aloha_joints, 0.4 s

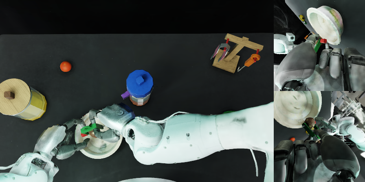R joints 102 -15 -34 109 -58 -34 -30, 328 152 151, -14 59 -80, -99 -16 6, 10, tips -46 -83 194, -46 -103 195, -26 -72 102, -8 -80 92, 10 -87 83. L joints 114 -73 -75 122 -58 -47 5, 311 193 96, 14 -73 -67, 94 31 -14, 38, tips -47 74 194, -46 122 194, -23 77 100, -6 82 91, 13 89 80. Camera 243 18 951, 24 -1 -97, -3 -100 0
[1.992, -1.275, -1.313, 2.124, -1.004, -0.828, 0.085, 0.38, -0.047, 0.074, 0.194, -0.046, 0.122, 0.194, -0.023, 0.077, 0.100, -0.006, 0.082, 0.091, 0.013, 0.089, 0.080, 1.781, -0.260, -0.600, 1.907, -1.005, -0.585, -0.519, 0.11, -0.046, -0.083, 0.194, -0.046, -0.103, 0.195, -0.026, -0.072, 0.102, -0.008, -0.080, 0.092, 0.010, -0.087, 0.083]

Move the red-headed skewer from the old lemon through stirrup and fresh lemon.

[1.964, -1.288, -1.281, 2.117, -1.009, -0.815, 0.094, 0.00, -0.040, 0.087, 0.189, -0.041, 0.107, 0.189, -0.023, 0.077, 0.100, -0.006, 0.082, 0.091, 0.013, 0.089, 0.080, 1.815, -0.237, -0.633, 1.907, -0.962, -0.617, -0.495, 0.00, -0.046, -0.083, 0.194, -0.046, -0.102, 0.195, -0.026, -0.072, 0.102, -0.008, -0.080, 0.092, 0.010, -0.087, 0.083]
